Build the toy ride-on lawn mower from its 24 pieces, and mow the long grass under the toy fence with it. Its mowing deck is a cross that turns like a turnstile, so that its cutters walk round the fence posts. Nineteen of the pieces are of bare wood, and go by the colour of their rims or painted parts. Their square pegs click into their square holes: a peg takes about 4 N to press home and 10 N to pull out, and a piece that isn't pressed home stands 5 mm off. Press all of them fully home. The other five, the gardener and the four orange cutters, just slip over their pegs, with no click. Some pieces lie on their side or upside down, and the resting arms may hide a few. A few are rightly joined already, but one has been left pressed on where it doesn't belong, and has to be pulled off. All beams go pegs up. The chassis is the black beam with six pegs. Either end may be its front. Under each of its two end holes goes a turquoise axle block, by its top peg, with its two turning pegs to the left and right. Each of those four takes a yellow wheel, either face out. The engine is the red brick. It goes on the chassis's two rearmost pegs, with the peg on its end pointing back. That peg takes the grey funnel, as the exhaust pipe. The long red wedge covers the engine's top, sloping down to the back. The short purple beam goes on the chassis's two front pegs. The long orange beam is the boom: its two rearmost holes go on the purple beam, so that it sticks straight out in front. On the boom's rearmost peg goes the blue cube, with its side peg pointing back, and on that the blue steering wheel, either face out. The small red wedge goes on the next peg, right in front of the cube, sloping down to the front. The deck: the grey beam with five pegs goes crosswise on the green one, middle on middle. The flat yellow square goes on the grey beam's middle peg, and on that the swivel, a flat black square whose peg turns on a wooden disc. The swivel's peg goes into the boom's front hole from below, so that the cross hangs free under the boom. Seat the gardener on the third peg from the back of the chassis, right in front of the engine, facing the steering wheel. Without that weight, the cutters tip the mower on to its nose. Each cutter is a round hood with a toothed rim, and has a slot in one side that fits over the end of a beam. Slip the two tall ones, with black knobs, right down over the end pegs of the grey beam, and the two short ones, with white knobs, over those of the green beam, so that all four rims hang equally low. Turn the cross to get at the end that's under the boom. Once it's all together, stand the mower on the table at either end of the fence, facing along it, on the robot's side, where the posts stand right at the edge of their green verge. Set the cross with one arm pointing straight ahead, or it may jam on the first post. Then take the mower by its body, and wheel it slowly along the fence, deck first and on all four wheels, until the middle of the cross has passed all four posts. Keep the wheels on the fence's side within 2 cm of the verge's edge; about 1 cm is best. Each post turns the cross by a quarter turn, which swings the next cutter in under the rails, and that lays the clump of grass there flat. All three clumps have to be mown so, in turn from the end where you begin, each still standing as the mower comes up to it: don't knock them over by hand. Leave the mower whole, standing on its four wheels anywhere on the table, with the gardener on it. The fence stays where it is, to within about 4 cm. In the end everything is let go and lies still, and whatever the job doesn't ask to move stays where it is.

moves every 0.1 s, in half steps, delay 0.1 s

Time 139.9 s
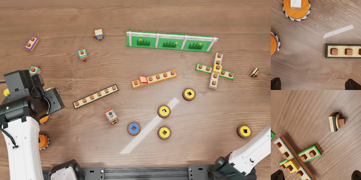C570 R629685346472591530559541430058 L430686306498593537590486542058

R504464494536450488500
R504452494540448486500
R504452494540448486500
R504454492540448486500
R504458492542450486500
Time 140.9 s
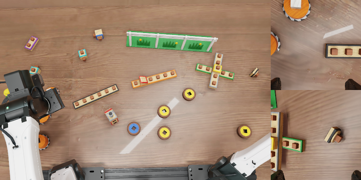C570 R633684342461582542588547491058 L430686306498593537590486542058

R502466493545456483500
R504468492545456483500
R504466492546458480500
R504472494547458482500
R502480493545456485500
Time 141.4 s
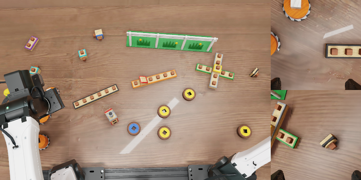C570 R635684340456575549590537523058 L430686306498593537590486542058

R501498497546458486500
R503522501546458486500
R501552504544460493500
R501570504541460497500
R500554506535470499500
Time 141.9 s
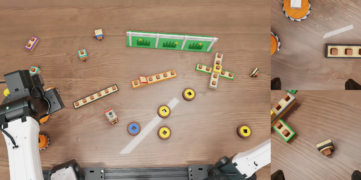C570 R635691339446567552581525552058 L430686306498593537590486542058

R500552506535472499500
R501552508538474500500
R503554508536478500500
R504552507535482499500
R504536507534486495500
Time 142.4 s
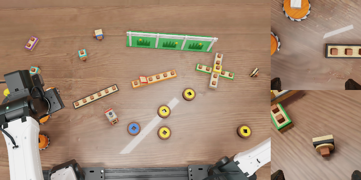C570 R634706339437557552571515569058 L430686306498593537590486542058

R504528507532488493500
R504522505528492497500
R504514505523494499500
R501508508517498501500
R499504511513500500500
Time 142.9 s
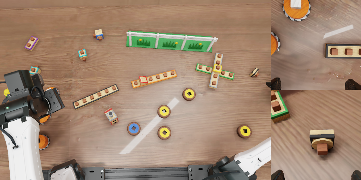C570 R634711339435553555566503575058 L430686306498593537590486542058

R496502512511502501500
R490502514508500504500
R488500515508500504500
R489498517507500502500
R488498515508500504500
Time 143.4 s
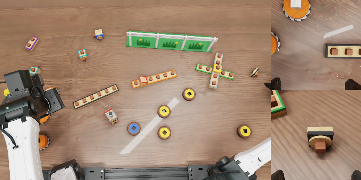C570 R633714340436552556566500575058 L430686306498593537590486542058

R491492511506502504500
R495490510506502504500
R495490510505502502500
R495488510505502502500
R497488510
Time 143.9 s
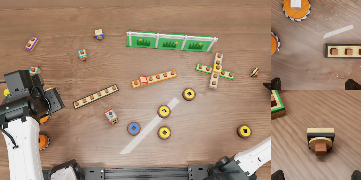C570 R632714341435551557566500575058 L430686306498593537590486542058

R498488507
R499490504
R501492502
R501494502
R503494501
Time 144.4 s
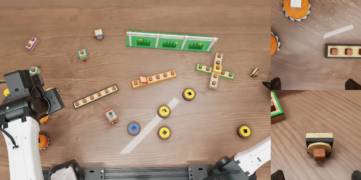C570 R632714342435550557566500575058 L430686306498593537590486542058

R503494501
R503494501
R503494501
R503494501
R503494501
R503494501
R503494501
R503496501
R503494501
R503494501
R503496501
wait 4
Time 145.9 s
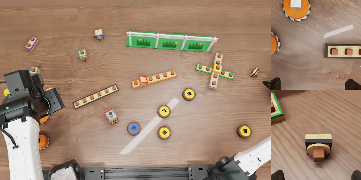C570 R632713342435550558566500575058 L430686306498593537590486542058

hold
hold
R479506513498498501500
R463510527
R461510522497496503500
R460520514494500508500
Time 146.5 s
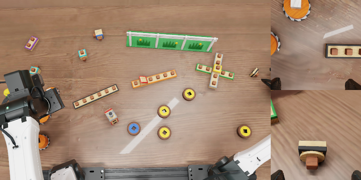C570 R629713346435551557564496577058 L430686306498593537590486542058

R471532508494504508500
R476532504495504510500
R472524505493504511500
R475522506495504510500
R472522503495504510500
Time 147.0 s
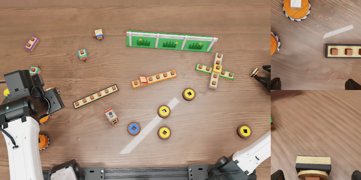C570 R626717349436552557565497576058 L430686306498593537590486542058

R473518503495502510500
R477514500495502510500
R484510497497502510500
R488510496499504509500
R496510493498504507500
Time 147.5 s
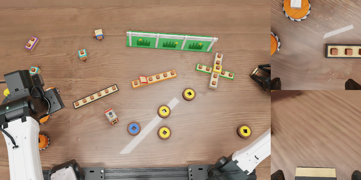C570 R624719351435551556565498576058 L430686306498593537590486542058

R501508491498504507500
R504508492500504506500
R504508492500504506494
R502508495500504506494
R502508495499504504500
